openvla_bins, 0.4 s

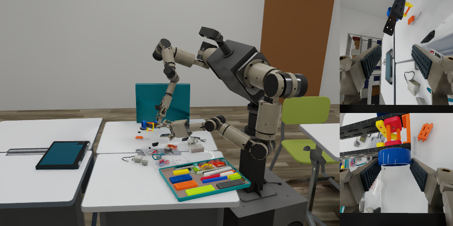R -75 68 1971, -34 90 -27, -30 17 94, 48. L -51 96 1783, -79 11 61, 37 87 32, 50. Camera 833, 0 -94 -34

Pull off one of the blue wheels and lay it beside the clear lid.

128 128 128 128 128 128 142 124 124 138 113 135 156 151
